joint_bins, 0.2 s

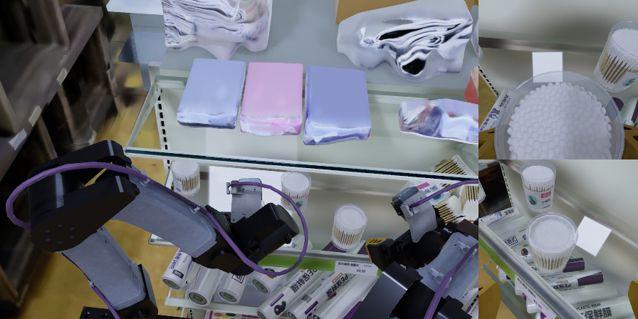R joints -39 47 22 -43 -57 -71, 202 -213 123, 69 53 -50, 65 -75 10, 84. L joints -64 78 24 1 -51 -52, 231 48 84, 86 0 -51, 6 -99 9, 62. Camera -354 -2 846, 69 8 -71, 12 -99 0

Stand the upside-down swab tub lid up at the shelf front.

129 127 128 129 129 131 229 135 140 129 139 131 140 134
